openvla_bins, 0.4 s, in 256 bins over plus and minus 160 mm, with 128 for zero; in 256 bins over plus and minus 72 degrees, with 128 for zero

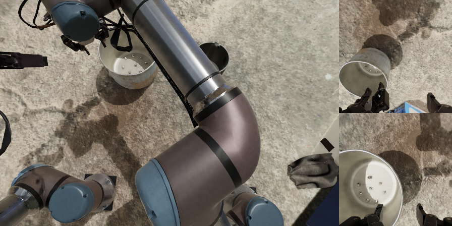R -263 -232 631, -3 20 98, -88 46 -12, 56. L -356 -132 453, 7 -26 96, -100 -3 7, 87. Camera 830, -2 -26 -96

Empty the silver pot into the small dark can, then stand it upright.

129 128 129 128 128 127 163 128 128 128 128 128 128 253
